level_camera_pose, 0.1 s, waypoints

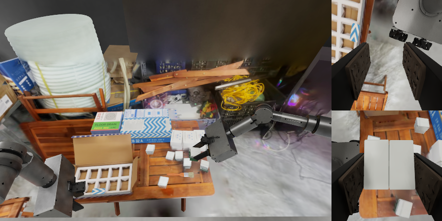R 134 597 375, -64 77 1, 3 1 100, 42. L -285 564 174, 7 100 2, 34 0 -94, 34. Base. Camera 815, 0 68 73, 100 0 0
R533649344436577501503501600042 L429641294507600502534500406034 B500500500

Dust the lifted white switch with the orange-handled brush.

R526650347436577501503501600036 L429641294507600502533500406034
